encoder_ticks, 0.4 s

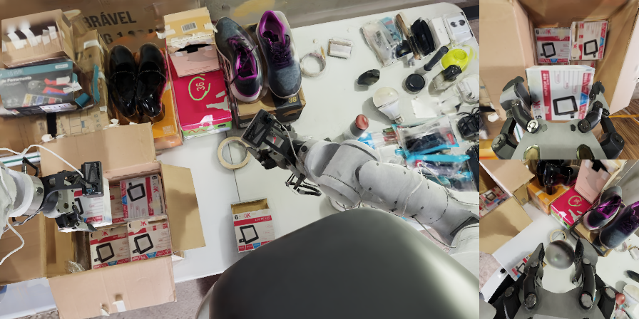R joints -70 -45 63 -135 -53 16 65, 416 -125 282, 70 38 -60, 53 -84 9, 57. L joints -33 -50 58 -75 57 -56 27, 450 269 235, -11 -42 -90, -97 25 0, 114. Camera 184 26 1061, 25 -12 -96, -42 -91 0
1254,1541,2767,509,1441,2233,2788,57,1676,1483,2712,1196,2693,1407,2353,114

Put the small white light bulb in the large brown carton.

1394,1411,2607,522,1410,2177,2878,53,1654,1466,2760,1206,2697,1419,2383,110
